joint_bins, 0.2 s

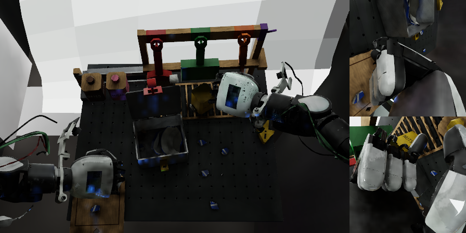R joints -22 -65 83 -82 32 -33, 554 -179 80, -2 3 -100, -40 -92 -2, 27, tips 51 105 74, 54 54 78, 28 80 14, 41 79 -2, 54 79 -14. L joints 43 -51 67 79 -53 48, 389 181 37, -3 2 -100, -4 -100 -2, 66, tips 37 -121 76, 37 -29 80, 23 -73 15, 37 -72 0, 53 -72 -12. Camera 147 -12 851, 43 0 -90, -4 -100 -2

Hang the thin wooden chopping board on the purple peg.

127 137 86 132 87 96 88 128 128 128 128 128 128 128 128 128 128 128 128 128 128 128 128 128 128 128 128 128 187 128 128 128 128 128 128 128 128 128 128 128 128 128 128 128
